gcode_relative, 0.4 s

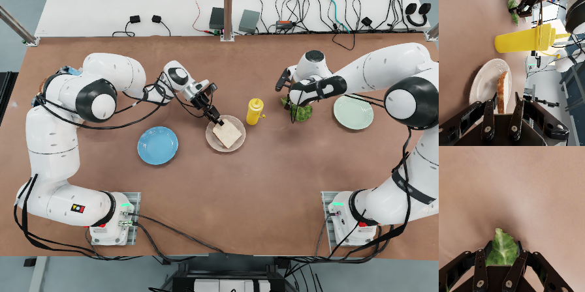R 527 -321 8, 0 0 -100, 86 -51 0, 64. L 384 44 74, -64 -64 -42, -29 -30 91, 46. Camera -59 32 1042, 32 1 -95, -1 -100 -2

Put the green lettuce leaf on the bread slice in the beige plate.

T1 G91 G1 X1.5 Y1.8 Z-0.9 A0.0 B0.0 C0.0 S24.4
T2 G91 G1 X-1.6 Y-2.3 Z-7.5 A5.5 B-5.5 C-0.1 S46.1
